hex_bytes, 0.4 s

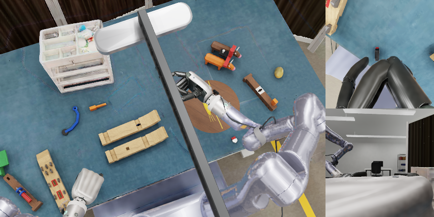R 23 1027 453, -88 -39 -27, -29 0 96, 52, tips -16 92 122, -32 130 144, -31 74 86, -43 74 67, -58 71 57. L -242 1217 170, 12 99 -5, 43 0 90, 36, tips 21 93 121, 44 119 143, 34 77 77, 47 83 63, 62 81 51. Camera 1262, 0 94 35, 100 0 0

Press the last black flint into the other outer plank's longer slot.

8008008008008008006698008008008008008008008008008008008008008008007D77DC8DE7F98057EBA3C800800800800800800800800800800800800800800800
